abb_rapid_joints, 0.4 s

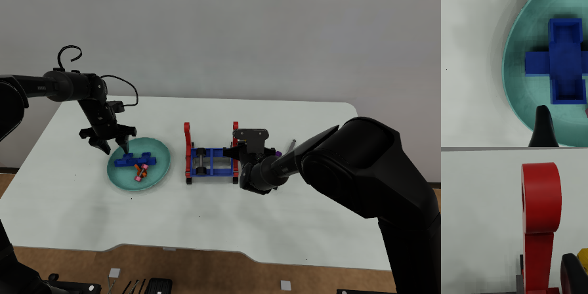R joints 40 132 -61 50 -44 -19, 437 -63 89, 86 5 -51, 5 -100 -1, 16. L joints 2 123 -82 1 57 -6, 383 316 96, -10 -1 -99, 12 -99 0, 47. Camera 10 -9 658, 58 3 -82, 6 -100 0
T_ROB_R: MoveAbsJ [39.8,132.2,-61.3,50.3,-44.4,-18.6], vmax, fine, tool0;
T_ROB_R: g_MoveTo 15.8;
T_ROB_L: MoveAbsJ [2.4,122.6,-82.0,0.8,56.9,-5.7], vmax, fine, tool0;
T_ROB_L: g_MoveTo 46.7;

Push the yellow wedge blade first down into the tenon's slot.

T_ROB_R: MoveAbsJ [40.8,133.9,-60.5,49.6,-46.4,-17.5], vmax, fine, tool0;
T_ROB_R: g_MoveTo 0.0;
T_ROB_L: g_MoveTo 46.6;
